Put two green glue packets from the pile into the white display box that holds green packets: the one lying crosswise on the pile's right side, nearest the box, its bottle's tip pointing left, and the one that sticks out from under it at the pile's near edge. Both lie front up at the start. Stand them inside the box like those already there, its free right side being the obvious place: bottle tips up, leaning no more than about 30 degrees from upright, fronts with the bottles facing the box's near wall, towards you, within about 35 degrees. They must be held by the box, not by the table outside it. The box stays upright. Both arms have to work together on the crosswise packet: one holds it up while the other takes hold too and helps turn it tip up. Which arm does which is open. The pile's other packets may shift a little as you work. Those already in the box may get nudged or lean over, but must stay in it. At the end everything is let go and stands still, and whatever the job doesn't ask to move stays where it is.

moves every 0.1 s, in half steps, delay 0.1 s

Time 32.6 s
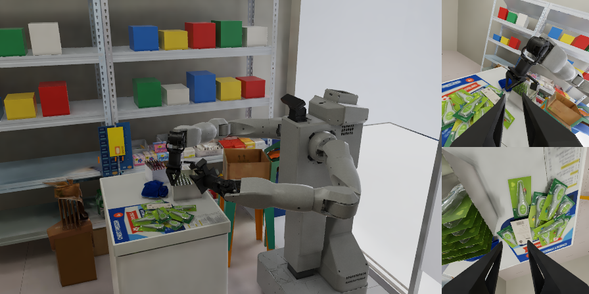C520 R448698659491599491503491400045e498666761 L471668629429499571565461565029e616683580 E500531

R532522469515488499500e510464465 L499502496
R526520475513490500500e508456473
R516504480509492503500
R514488479504492501500
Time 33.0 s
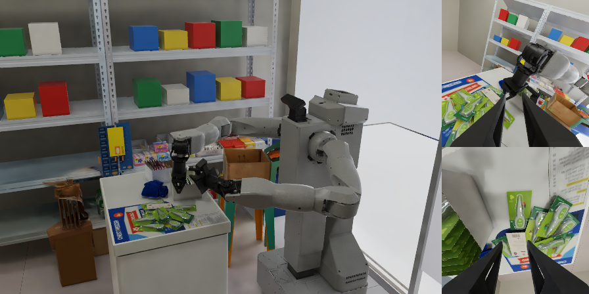C520 R452703656492600499508499400045e500662756 L471669628429499570565460565029e617683580 E500531

R514500486504494499500
R513508488504496499500e505478485
R512512490506496500500e507476486
R510506489506494502500
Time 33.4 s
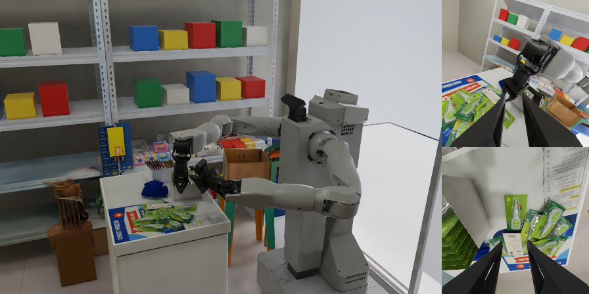C520 R454706655493600503511503401045e501660753 L471669628429499571565460565029e617683580 E500531

R512496483502494501500
R509498488
R506502496
hold
